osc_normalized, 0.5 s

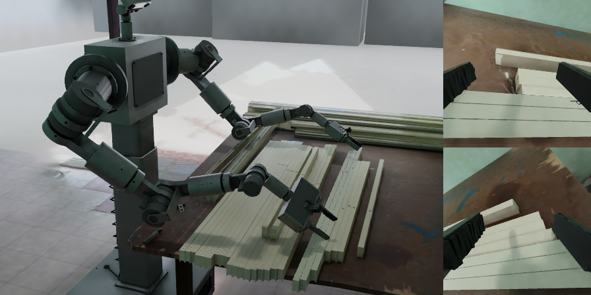R 785 -224 114, 79 14 -60, -14 -90 -41, 73. L 796 628 108, 87 -11 -48, -3 -98 18, 92. Camera 942 -1676 909, -32 88 -34, 94 34 0

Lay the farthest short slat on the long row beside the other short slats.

[0.491, 0.019, -0.117, 0.027, 0.004, -0.037, -0.56, 0.527, 0.004, -0.130, -0.002, -0.019, 0.002, -0.96]
